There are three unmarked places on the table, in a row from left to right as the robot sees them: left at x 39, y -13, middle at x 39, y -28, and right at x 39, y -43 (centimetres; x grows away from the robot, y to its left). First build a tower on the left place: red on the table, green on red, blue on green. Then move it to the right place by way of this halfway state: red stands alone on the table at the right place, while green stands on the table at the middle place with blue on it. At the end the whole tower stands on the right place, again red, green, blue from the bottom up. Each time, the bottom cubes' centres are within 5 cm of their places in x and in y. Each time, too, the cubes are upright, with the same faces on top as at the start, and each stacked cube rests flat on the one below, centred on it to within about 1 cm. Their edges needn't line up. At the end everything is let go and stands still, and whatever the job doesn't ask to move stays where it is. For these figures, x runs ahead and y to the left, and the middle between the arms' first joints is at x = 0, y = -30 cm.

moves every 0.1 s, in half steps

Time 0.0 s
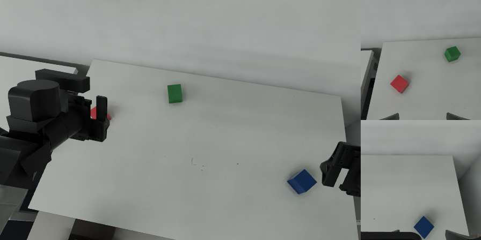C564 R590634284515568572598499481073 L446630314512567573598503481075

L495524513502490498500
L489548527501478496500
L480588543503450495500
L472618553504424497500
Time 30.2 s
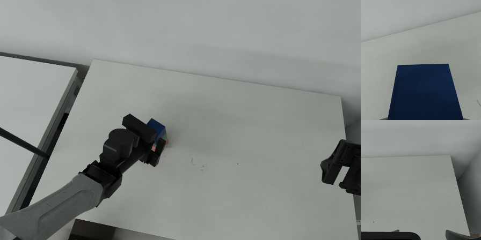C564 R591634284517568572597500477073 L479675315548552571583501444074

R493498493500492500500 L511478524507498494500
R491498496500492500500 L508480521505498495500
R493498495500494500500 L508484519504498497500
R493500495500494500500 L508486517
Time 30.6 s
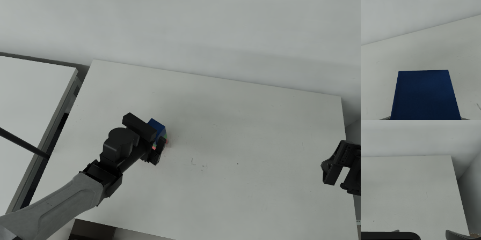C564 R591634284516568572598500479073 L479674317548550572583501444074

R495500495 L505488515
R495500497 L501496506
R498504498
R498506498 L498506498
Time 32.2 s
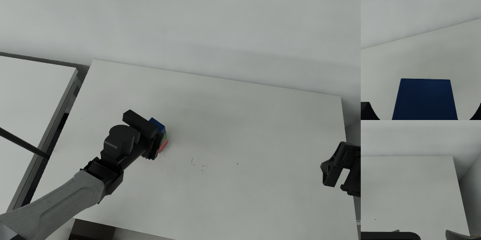C564 R591634284514568572598500480073 L480673318548549573584501445047

L500502498500500500460
L500478498
L502454498
L527440494
L554428493
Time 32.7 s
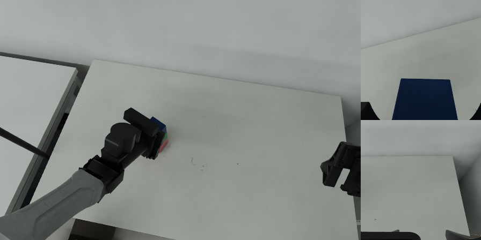C564 R591634284514568572598500481073 L480671318547551572584501445047

L601440485
L629460480502496498490
L634498479500492498490
L627532484496488501490
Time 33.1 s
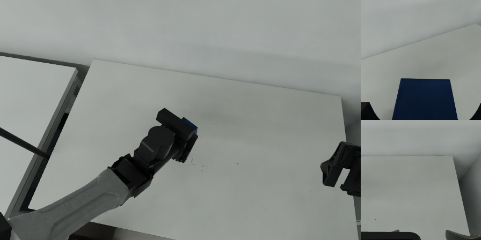C564 R591634284514568572598500481073 L506664313552549570580501440046

L587572495498484502490
L560586506502482500490
L530576516507484494490
L517560521508488490490
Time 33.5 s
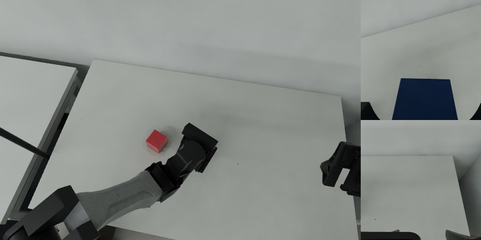C564 R590634284514568572598500481073 L515680310546555570582503443046

L508530521510492488490
L508514517510494488490
L507500515508496490490
L502500510507498494490
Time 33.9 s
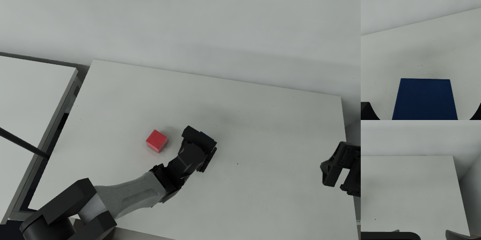C564 R590634284514568572598500481073 L517685312546551573584501446046

L499500506505498497490
L497500505
L496502503
L496504501
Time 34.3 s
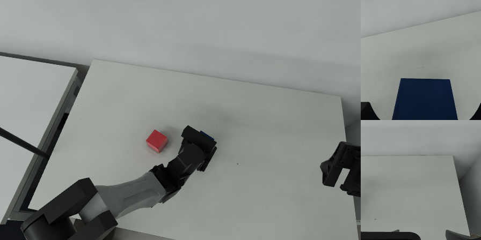C564 R590634284514568572598500481073 L517684312546550574585501447046

L496504501
hold
hold
hold
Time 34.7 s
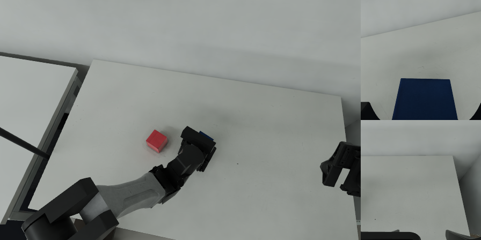C564 R590634284514568572598500481073 L517685313546549574585501447046

hold
hold
hold
L498500500498500500528
L500500500498500500528
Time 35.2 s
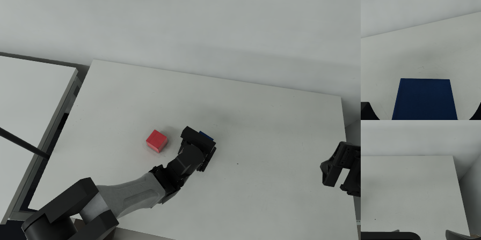C564 R590634284514568572598500481073 L517685313546549574585501447056

L500500500498500500527
L500500500498500500507
hold
hold
